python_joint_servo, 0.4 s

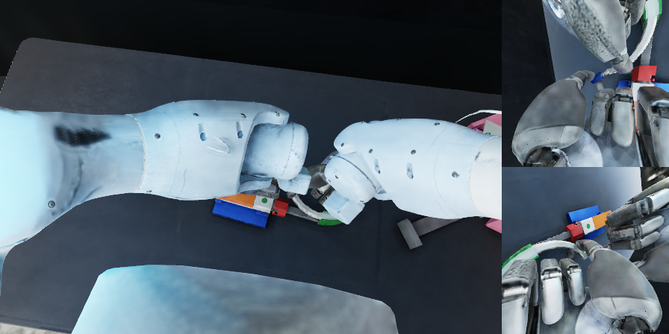R joints 119 -15 -66 91 26 -6 -26, 405 -85 48, -34 66 -67, -21 64 74, 11, tips -49 -84 193, -46 -100 194, -27 -76 98, -7 -80 92, 11 -87 83. L joints 107 -2 -40 76 57 -49 -34, 458 -71 75, 17 -68 -71, -24 67 -70, 12, tips -43 86 192, -44 107 194, -22 76 100, -3 78 94, 16 85 83. Camera 201 -15 773, 33 2 -94, 5 -100 0
right.servo_j([2.079, -0.268, -1.155, 1.588, 0.457, -0.096, -0.446])
right.gripper.move(0.011)
right.move_thumb(-0.049, -0.084, 0.193)
right.move_index(-0.046, -0.100, 0.194)
right.move_middle(-0.027, -0.076, 0.098)
right.move_ring(-0.007, -0.080, 0.092)
right.move_little(0.011, -0.087, 0.083)
left.servo_j([1.873, -0.035, -0.693, 1.333, 0.989, -0.862, -0.601])
left.gripper.move(0.012)
left.move_thumb(-0.043, 0.086, 0.192)
left.move_index(-0.044, 0.107, 0.194)
left.move_middle(-0.022, 0.076, 0.100)
left.move_ring(-0.003, 0.078, 0.094)
left.move_little(0.016, 0.085, 0.083)

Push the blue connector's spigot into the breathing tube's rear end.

right.servo_j([2.085, -0.274, -1.161, 1.605, 0.435, -0.102, -0.423])
right.gripper.move(0.000)
left.gripper.move(0.000)
left.move_thumb(-0.043, 0.086, 0.193)
